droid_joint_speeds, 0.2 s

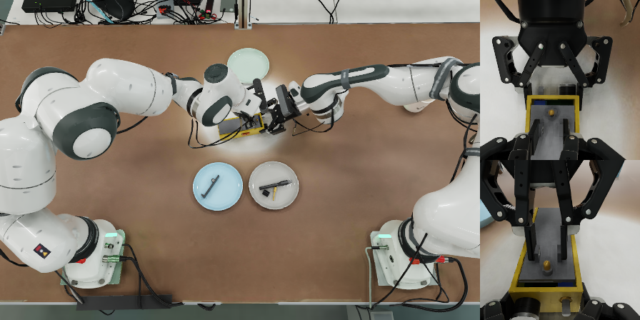R joints -22 68 57 -116 25 166 -116, 458 -50 19, -16 83 -53, 98 20 1, 71. L joints -37 38 -13 -108 -3 162 35, 452 -21 61, 8 -32 -94, -98 -20 -2, 31. Camera -91 17 1055, 35 1 -94, 0 -100 -1

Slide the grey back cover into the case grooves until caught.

[-0.01, 0.00, 0.00, -0.01, 0.00, 0.00, 0.00, 0.66, 0.00, 0.01, 0.00, 0.01, 0.00, -0.01, 0.00, 1.00]
